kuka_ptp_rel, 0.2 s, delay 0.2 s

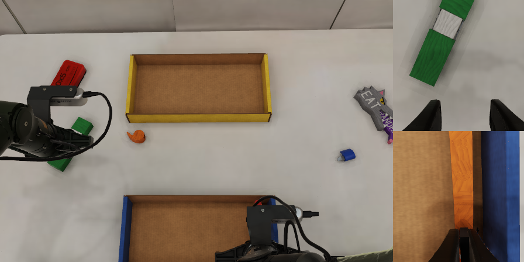R joints 85 94 -33 -27 45 105, 88 -118 52, 27 -11 -96, 0 -99 12, 6. L joints -8 85 -47 1 47 -7, 271 271 127, 18 0 -98, -1 -100 0, 36. Camera -9 -11 857, 40 2 -92, 0 -100 -2

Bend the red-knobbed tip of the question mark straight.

R: PTP_REL {A1 0.06, A2 0.17, A3 -0.20, A4 0.04, A5 0.09, A6 0.01}
R: GRIP(0.0)
L: GRIP(37.1)
